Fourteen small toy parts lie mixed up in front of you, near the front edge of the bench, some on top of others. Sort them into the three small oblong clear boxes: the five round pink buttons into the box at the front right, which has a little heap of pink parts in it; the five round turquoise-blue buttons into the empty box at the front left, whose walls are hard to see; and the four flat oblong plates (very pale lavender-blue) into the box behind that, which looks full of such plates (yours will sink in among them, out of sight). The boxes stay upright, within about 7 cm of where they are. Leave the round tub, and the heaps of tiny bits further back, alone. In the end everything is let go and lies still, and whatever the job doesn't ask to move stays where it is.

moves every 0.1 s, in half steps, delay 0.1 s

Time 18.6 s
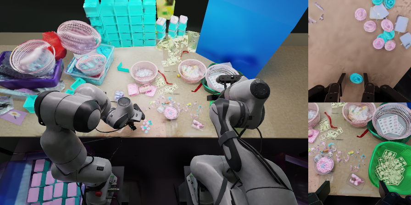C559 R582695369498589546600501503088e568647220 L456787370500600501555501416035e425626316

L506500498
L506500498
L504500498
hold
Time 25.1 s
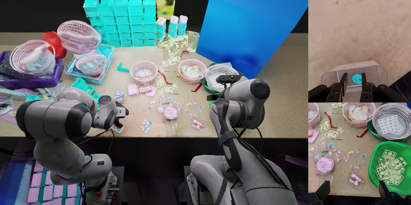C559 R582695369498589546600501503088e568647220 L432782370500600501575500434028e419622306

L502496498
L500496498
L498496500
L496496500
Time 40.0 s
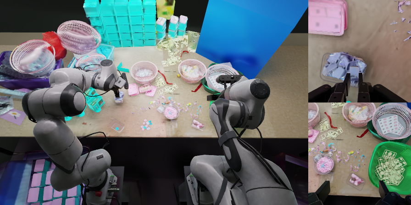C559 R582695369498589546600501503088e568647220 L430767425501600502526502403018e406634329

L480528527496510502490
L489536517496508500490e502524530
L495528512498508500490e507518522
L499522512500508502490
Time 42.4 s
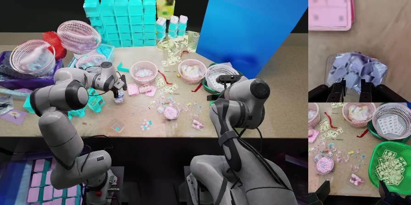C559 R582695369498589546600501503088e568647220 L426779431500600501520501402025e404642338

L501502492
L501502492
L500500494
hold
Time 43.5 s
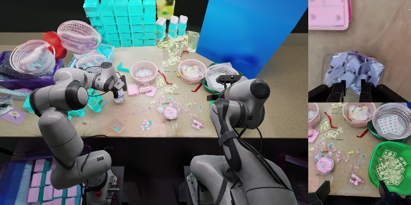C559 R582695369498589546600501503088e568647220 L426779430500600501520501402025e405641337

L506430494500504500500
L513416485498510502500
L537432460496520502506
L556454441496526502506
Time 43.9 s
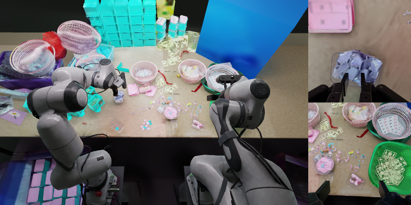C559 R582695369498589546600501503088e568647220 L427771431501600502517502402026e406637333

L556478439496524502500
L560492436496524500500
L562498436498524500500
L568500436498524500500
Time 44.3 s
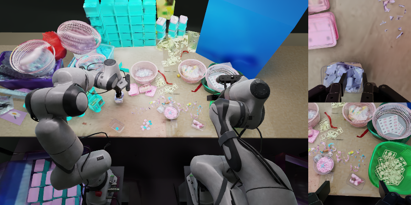C559 R582695369498589546600501503088e568647220 L436767423500600501505501400032e409633328

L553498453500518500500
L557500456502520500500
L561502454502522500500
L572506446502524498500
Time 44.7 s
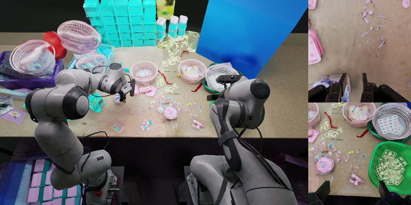C559 R582695369498589546600501503088e568647220 L444768414500600499495499400032e411631325

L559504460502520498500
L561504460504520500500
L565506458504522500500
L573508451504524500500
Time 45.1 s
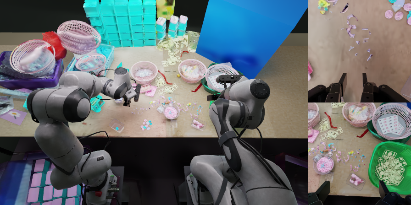C559 R582695369498589546600501503088e568647220 L453770407500600499485499401032e414629323

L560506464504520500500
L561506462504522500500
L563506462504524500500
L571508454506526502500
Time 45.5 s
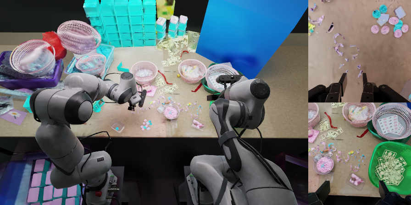C559 R582695369498589546600501503088e568647220 L462772399501600498475498403032e417629322

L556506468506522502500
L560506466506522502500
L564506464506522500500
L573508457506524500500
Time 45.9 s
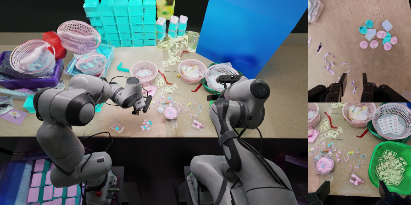C559 R582695369498589546600501503088e568647220 L470774392501600498465498407032e419628322

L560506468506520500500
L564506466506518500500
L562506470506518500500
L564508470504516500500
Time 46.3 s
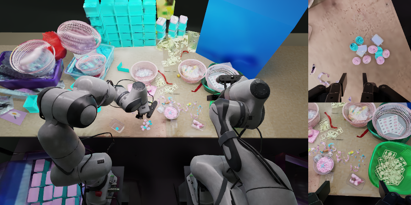C559 R582695369498589546600501503088e568647220 L478775385500600498454499411032e422628321

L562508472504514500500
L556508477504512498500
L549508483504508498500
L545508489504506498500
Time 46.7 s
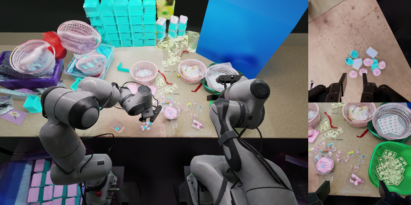C559 R582695369498589546600501503088e568647220 L484776379499600499448499415032e424628321

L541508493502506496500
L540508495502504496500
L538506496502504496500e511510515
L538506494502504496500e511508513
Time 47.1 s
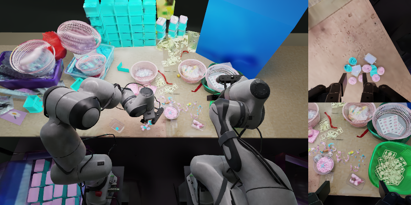C559 R582695369498589546600501503088e568647220 L487777377499600499445499416032e425629321

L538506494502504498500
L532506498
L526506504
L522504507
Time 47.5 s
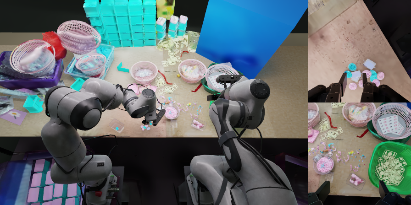C559 R582695369498589546600501503088e568647220 L489777375499600499443499418032e426629321

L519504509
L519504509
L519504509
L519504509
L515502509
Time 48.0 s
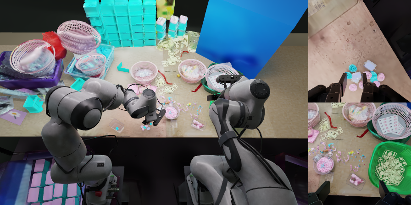C559 R582695369498589546600501503088e568647220 L490777375499600499443499418032e426629321

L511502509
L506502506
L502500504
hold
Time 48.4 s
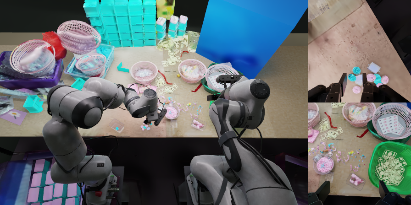C559 R582695369498589546600501503088e568647220 L492778376500600500443500418032e427630323

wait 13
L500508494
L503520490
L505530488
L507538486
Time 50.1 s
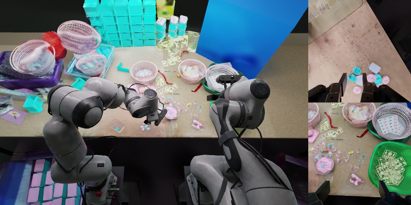C559 R582695369498589546600501503088e568647220 L492778376499600501443500418032e427630323

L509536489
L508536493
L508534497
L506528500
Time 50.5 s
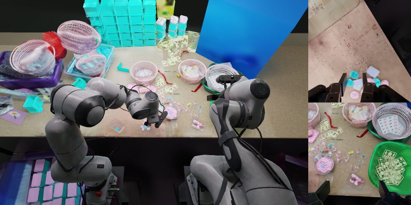C559 R582695369498589546600501503088e568647220 L492782374498600501443499418032e428631325

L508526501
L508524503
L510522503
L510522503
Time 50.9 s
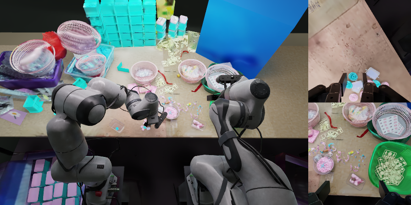C559 R582695369498589546600501503088e568647220 L492784374498600501443499418032e428632327

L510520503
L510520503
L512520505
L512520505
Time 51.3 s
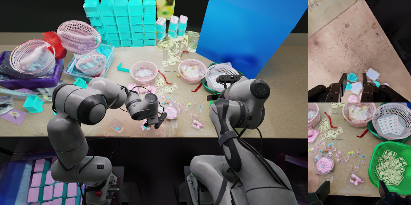C559 R582695369498589546600501503088e568647220 L492785374498600501443499418032e429633327

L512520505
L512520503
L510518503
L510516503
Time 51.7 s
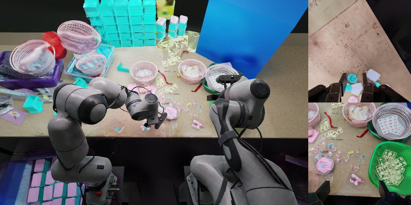C559 R582695369498589546600501503088e568647220 L492785374498600501443499418032e429633328

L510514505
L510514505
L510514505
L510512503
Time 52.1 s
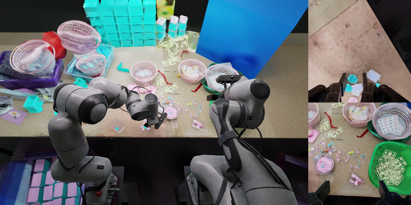C559 R582695369498589546600501503088e568647220 L492786374499600501443500418032e429634328

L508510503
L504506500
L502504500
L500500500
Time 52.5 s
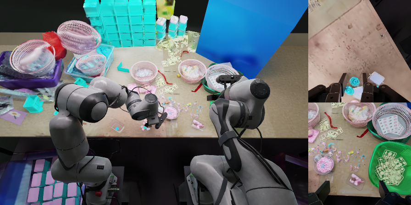C559 R582695369498589546600501503088e568647220 L493787374500600500443500418032e429635330

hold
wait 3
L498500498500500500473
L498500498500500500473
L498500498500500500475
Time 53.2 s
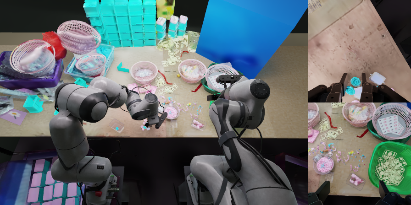C559 R582695369498589546600501503088e568647220 L494787375500600500443500418024e429635330

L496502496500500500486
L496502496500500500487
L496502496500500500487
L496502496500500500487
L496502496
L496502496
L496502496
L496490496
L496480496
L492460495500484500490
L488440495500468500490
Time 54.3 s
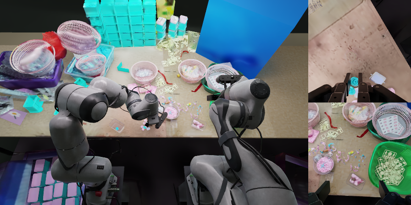C559 R582695369498589546600501503088e568647220 L494787375500600500444500417017e429634329

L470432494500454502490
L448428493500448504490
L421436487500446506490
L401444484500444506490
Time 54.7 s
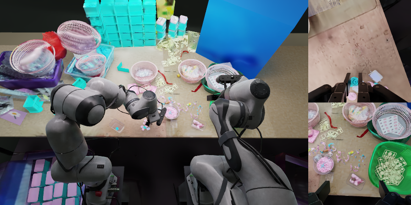C559 R582695369498589546600501503088e568647220 L492781375502600500463500407017e428631324

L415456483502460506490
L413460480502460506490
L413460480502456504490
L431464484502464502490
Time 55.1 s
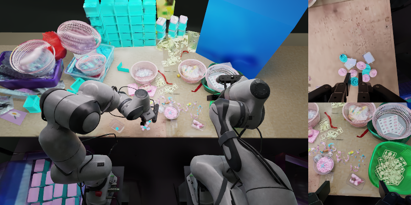C559 R582695369498589546600501503088e568647220 L480777374501600499485499401017e426626316

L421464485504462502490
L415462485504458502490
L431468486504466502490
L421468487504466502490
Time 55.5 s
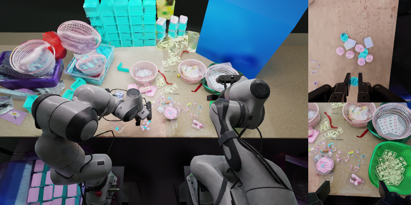C559 R582695369498589546600501503088e568647220 L470774373501600498506498400017e425623307

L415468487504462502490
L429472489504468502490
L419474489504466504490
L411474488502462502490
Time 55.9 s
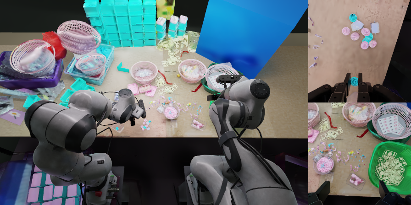C559 R582695369498589546600501503088e568647220 L460772372501600499524499403017e426621299

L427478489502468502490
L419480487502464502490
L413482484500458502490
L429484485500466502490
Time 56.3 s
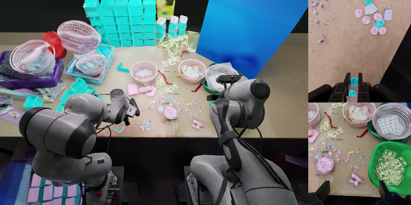C559 R582695369498589546600501503088e568647220 L450771372501600500539500408017e426620294

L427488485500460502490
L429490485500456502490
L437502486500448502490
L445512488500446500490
